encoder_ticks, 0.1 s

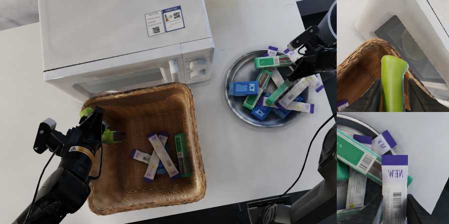R joints -32 120 -83 24 47 -70, 422 -462 66, 34 13 -93, 41 -91 2, 28. L joints -43 80 -66 37 55 -114, 309 116 257, 67 -3 -74, 57 -62 54, 31. Camera 158 -104 889, 22 6 -97, -16 -98 -10
1684,3415,1104,2319,2584,1249,28,1554,2961,1297,2469,2677,756,31

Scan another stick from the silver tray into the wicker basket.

1688,3336,1091,2303,2669,1295,24,1554,2961,1297,2469,2677,756,0
